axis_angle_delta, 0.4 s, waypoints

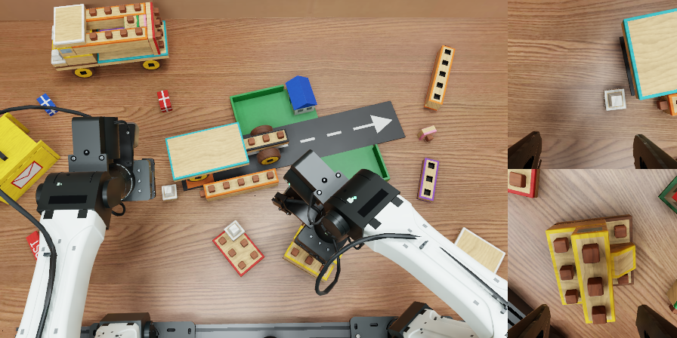R 175 -86 138, 1 6 -100, 78 -63 -3, 57. L 285 251 169, 42 1 -91, 1 -100 0, 60. Camera 31 40 899, 34 -1 -94, -2 -100 0

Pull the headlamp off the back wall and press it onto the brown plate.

right position: -0.7 -0.7 -1.7; rotation: -0.34 0.06 0.94 7.2; gripper: 5.6
left position: 0.0 0.0 0.0; gripper: 6.1
